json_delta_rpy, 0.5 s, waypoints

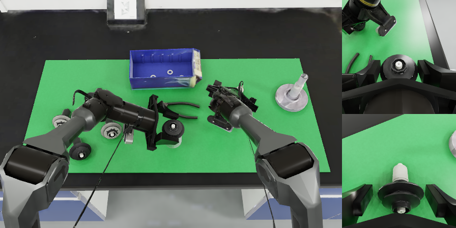R 530 -202 35, 57 -32 -76, -50 -87 -1, 81. L 384 -3 93, -1 -82 -58, -100 0 0, 65. Camera -2 -5 849, 50 1 -87, 0 -100 -1

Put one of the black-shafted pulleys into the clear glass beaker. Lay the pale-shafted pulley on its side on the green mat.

{"right": {"position": {"x": -0.5, "y": -0.5, "z": -1.9}, "rotation": {"roll": -0.2, "pitch": 0.7, "yaw": -0.4}, "grip": 0.96}, "left": {"position": {"x": -0.2, "y": 0.2, "z": -0.2}, "rotation": {"roll": 0.2, "pitch": 0.0, "yaw": -0.1}, "grip": 0.96}}
